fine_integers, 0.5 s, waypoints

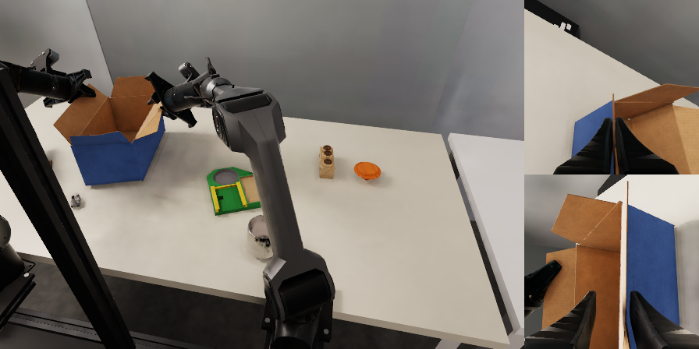R 450 134 163, 34 80 -49, 8 -55 -83, 30. L 465 336 170, 79 -26 -56, 12 -83 55, 3. Camera -316 -294 630, 75 15 -64, 20 -98 1
45028,13399,16344,-21095,1155,-4222,2980,46484,33566,16956,23705,4924,11197,288

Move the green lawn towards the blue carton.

45326,13872,14561,-21174,1304,-4379,2998,46485,33558,16971,23683,4930,11209,0
